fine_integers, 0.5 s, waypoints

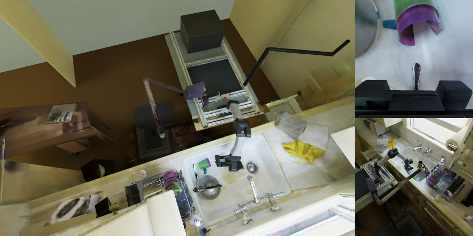R 406 -177 -156, -6 -32 -94, -98 21 -1, 37. Camera 452 -618 1313, -36 12 -93, 31 95 0
40561,-17723,-15579,18067,-22312,3200,3701

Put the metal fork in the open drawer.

39436,-17158,-16748,18170,-22104,2769,3568
